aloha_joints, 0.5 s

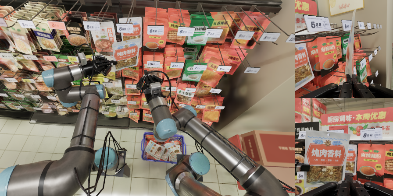R joints 128 -113 129 -193 -109 -179, 343 63 1414, 95 31 -5, 31 -95 0, 0. L joints 101 -106 121 -172 -154 -153, 421 230 1397, 56 -81 -17, -83 -55 -9, 4. Camera -129 43 1941, 53 1 -85, 5 -100 2
[1.759, -1.851, 2.110, -2.994, -2.693, -2.673, 0.04, 2.226, -1.976, 2.249, -3.365, -1.903, -3.125, 0.00]

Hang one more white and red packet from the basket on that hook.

[1.816, -1.835, 2.114, -2.979, -2.753, -2.582, 0.00, 2.226, -1.976, 2.249, -3.365, -1.903, -3.125, 0.00]
